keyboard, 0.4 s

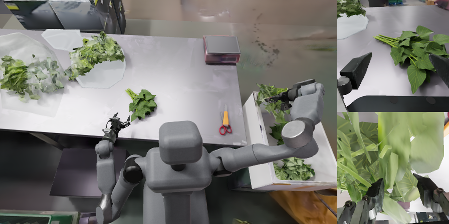R 639 1004 627, -19 89 42, -93 -3 -37, 48. L -316 1119 582, 20 30 93, 98 2 -22, 88. Camera 1251, 0 88 47, 100 1 0

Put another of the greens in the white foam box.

R> d46 f7 s5 e4 l1 x7
